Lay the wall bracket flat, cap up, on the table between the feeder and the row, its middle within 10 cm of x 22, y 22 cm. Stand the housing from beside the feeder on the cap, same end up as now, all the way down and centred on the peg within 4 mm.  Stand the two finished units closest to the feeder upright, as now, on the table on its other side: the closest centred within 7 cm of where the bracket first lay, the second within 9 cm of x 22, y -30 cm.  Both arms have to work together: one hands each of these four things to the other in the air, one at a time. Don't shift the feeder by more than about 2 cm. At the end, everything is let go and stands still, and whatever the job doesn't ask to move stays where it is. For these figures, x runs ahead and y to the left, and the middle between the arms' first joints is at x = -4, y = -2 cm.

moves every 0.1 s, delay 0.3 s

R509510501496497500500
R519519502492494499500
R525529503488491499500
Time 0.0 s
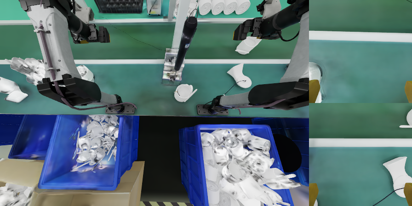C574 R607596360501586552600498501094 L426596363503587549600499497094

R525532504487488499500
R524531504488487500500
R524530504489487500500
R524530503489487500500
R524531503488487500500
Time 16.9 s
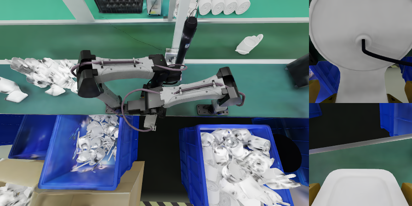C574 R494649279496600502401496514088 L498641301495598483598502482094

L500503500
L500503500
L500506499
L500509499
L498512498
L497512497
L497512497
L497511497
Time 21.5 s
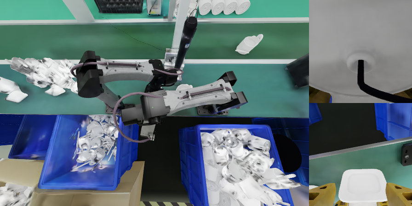C574 R493634270493600503402493519051 L495650304495598482597500477065

R523501504501530507500 L474506532498526500490
R523503505501530507500 L474506532498526501490
R523504506500531508500 L474508531498526502490
R523503506500531508500 L474509530497526503490
R521503507500531508500 L476510530497525503490
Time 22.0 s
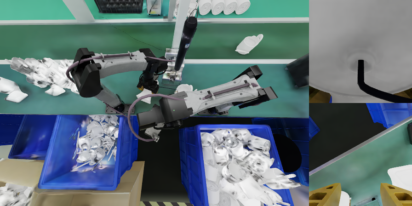C574 R502632270484598507413482547042 L487650318495598481590496456065

R520504507500530508500 L477509530496524504490
R519506508500530509500 L479508530497523503490
R519506509500530509500 L482506531497523502490
R519506510500531509500 L484505532498522501490
R519506511500531509500 L485505533498522501490
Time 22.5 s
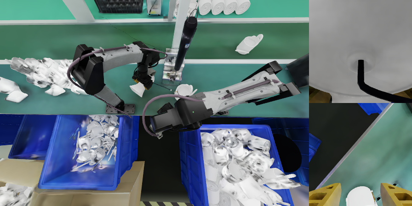C574 R510631272477596513436474572042 L478653329491598481576495436065

R518507512500531509500 L485506532499521501490
R518508513500531510500 L486506531499520501490
R517508514500530510500 L486506530499519501490
R517508515500530510500 L487506530499518501490
R515508517500530511500 L487506529499518502490
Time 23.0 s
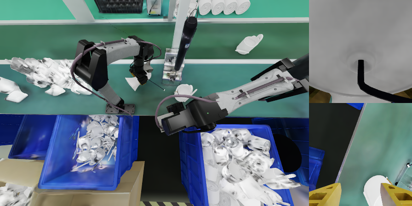C574 R518631276472594521466470589042 L471654339487598482561494421065

R515508517500530511500 L487506528499517502490
R515508518499530511500 L487506527499517502490
R514508518499529511500 L487506526499516502490
R514508519500529511500 L488506525499515502490
R513507520500529512500 L488506525499514502490
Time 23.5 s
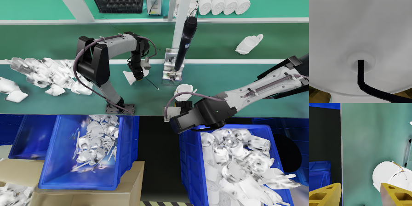C574 R525632281470591529500469595042 L466655349485598486546494411064

R512507522500530512500 L489509522499513503490
R512507522500530512500 L490511520499512503490
R512508523500529512500 L490513516498510503490
R512508524500530512500 L490514515498509503490
R512508525500530512500 L492515512498507503490
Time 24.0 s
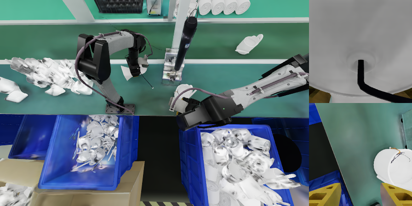C574 R531633287468588536533474591042 L462656357483598490532496405064

R512508525500530513500 L493515510498507503490
R512508525500529513500 L494516505497505502490
R512508525500529513500 L494517502497503503490
R512509525501529513500 L494519498496502503490
R512511525501528512500 L494520495495502503490
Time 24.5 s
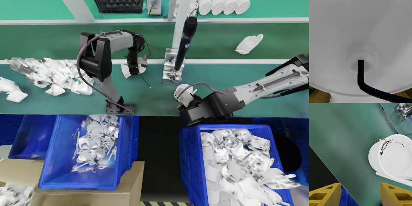C574 R536634294469585544563484576042 L460660362481598493524498403064

R509509519501521509500 L493518494494501503490
R505511517502515506500 L494515495495501503490
R502513516502510504500 L494514495495501503490
R503515516503508501500 L494514495495501503490
R504514515503506500500 L494514494495501503490
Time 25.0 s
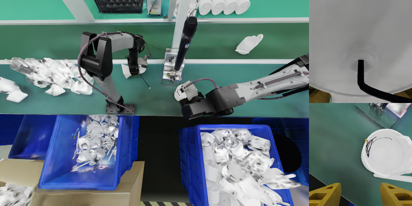C574 R540636300471582550583497555042 L460662363482598495523499403064

R504513514503505500500 L494514495495501503490
R504513513503505499500 L494514495495501503490
R504513513503504499500 L494514495495501503490
R504512512503503498500 L494513495495501503490
R505511511503503497500 L494512494495501503490
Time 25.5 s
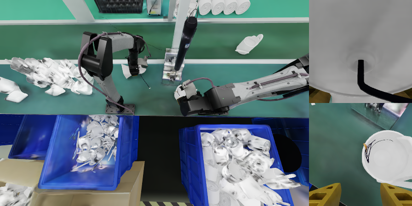C574 R539639303470581551587501549042 L460663363482598494523499403064

R505508508503502498500 L494512494495501503490
R504508507503502498500 L494512494496501503490
R504508507503502498500 L495509496497501502490
R504507507503502498500 L497504498
R504505506503502498500
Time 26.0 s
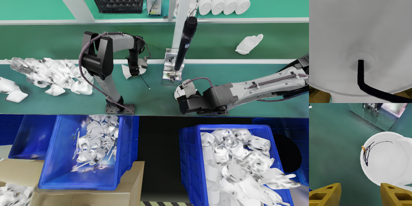C574 R539640304471581551588501548042 L460665362481598493523497403064

R502503505
R501502503
R500502501
hold
hold
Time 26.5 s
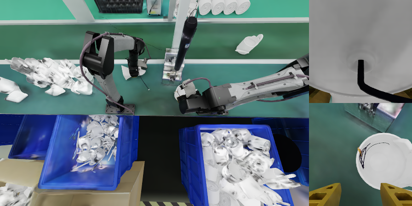C574 R540642306472580554589500546042 L459666362479597491522496403064

hold
hold
hold
R498507504 L500500500500500500528
R496514508 L500500500500500500528
R497520511 L500500500500500500519
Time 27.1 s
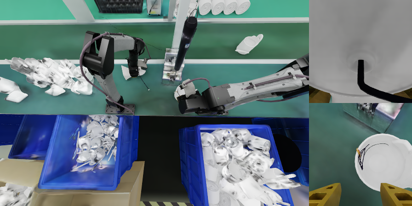C574 R540642306473579554589498546042 L459666362479597491522496403064

R497522511499499497500
R498519509499498497500
R499516507499497497500
R499514505498497497500 L505490506
R498513505498497497500 L509480511
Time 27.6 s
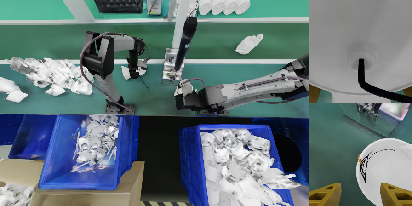C574 R537648310472578556590501544042 L459666362479597491522496403091

R497516506498497498500 L513469514
R496519508498497498500 L515464515503500498500
R499515505498497497500 L517465507503500495500
R501509500498497497500 L521467500502501492500
R500504497498497498500 L526469491502503486500
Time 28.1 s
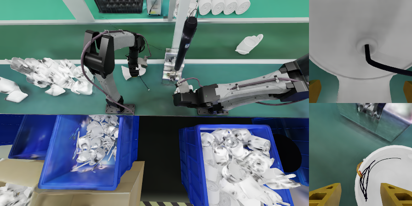C574 R535653314472578556590501544042 L459661363478597488522493403091

R500502497 L530467486503504480500
R500502498 L531467481503505476460
R499502498 L530471475500507475460
R500502498 L529478470498508475467
R500501498 L529480469498509475486
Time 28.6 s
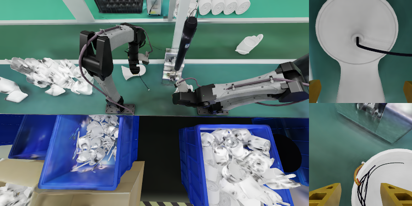C574 R535656315473578556589499545042 L464652362487599490519492402081

R500501499499500500460 L529479468499509475493
R500501500499500500460 L529478469500509474500
R500501501500500500482 L528478469500509474500
R500501501500501500486 L528479469500509474500
R495490500500501500486 L528479469501509474500
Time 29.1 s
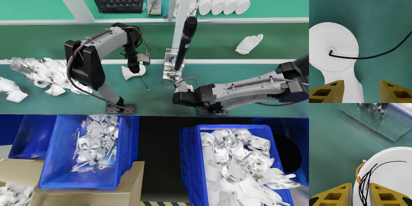C574 R535656315472579554588499547016 L472645352511599490510488401038

R490478499500501501486 L528478469501509474500
R487465494500498501490 L527478469501509474500
R483454490500496505490 L527478469500508473500
R478457485500489506490 L527479468500508473500
R475465479500482507490 L527479467500508473500
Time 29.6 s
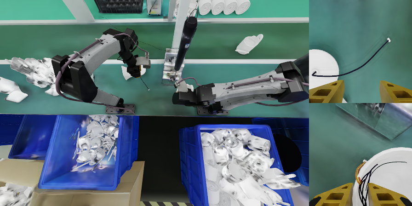C574 R536655314476581553588495547014 L478639342536593490499490400038

R476472476500477505490 L526478467500509474500
R478477474501474504490 L526477466499509474500
R478477474501473504490 L525476467499510474500
R478478474501472505490 L524475467499510474500
R479479475501472504490 L523474467498510474500
